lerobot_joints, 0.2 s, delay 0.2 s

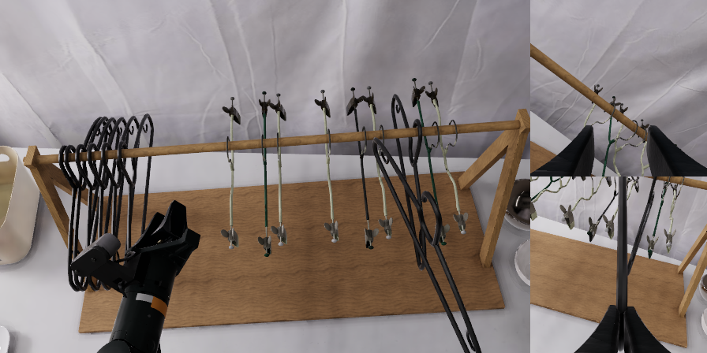R joints 66 34 -47 -55 67 52, 194 -210 361, 88 28 -37, 35 -93 11, 4. L joints -30 62 -62 67 30 -113, 354 219 443, 99 0 -12, 9 -72 69, 36. Camera 10 -1 1075, 55 12 -83, 10 -99 -8
{"right_j1.pos": 65.5, "right_j2.pos": 34.0, "right_j3.pos": -47.0, "right_j4.pos": -54.8, "right_j5.pos": 67.4, "right_j6.pos": 51.8, "right_grip.pos": 4, "left_j1.pos": -30.1, "left_j2.pos": 62.1, "left_j3.pos": -62.5, "left_j4.pos": 66.7, "left_j5.pos": 29.8, "left_j6.pos": -113.2, "left_grip.pos": 36}

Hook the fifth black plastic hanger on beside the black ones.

{"right_j1.pos": 61.5, "right_j2.pos": 46.3, "right_j3.pos": -52.8, "right_j4.pos": -57.3, "right_j5.pos": 59.0, "right_j6.pos": 45.7, "right_grip.pos": 0, "left_j1.pos": -30.8, "left_j2.pos": 62.2, "left_j3.pos": -62.2, "left_j4.pos": 68.3, "left_j5.pos": 29.6, "left_j6.pos": -114.6, "left_grip.pos": 36}
